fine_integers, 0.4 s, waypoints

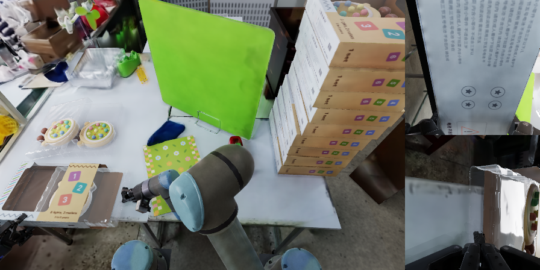R 266 400 33, -1 77 -64, 0 64 77, 0. L 164 770 41, 88 -48 0, 0 0 100, 77. Camera -131 14 997, 62 5 -78, 5 -100 -2
26640,40038,3349,88,-28357,-13333,49,16370,76959,4104,14057,8328,8262,7670

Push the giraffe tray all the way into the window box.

26616,42748,3259,87,-28362,-13329,1,16371,76974,4086,14044,8331,8267,3680
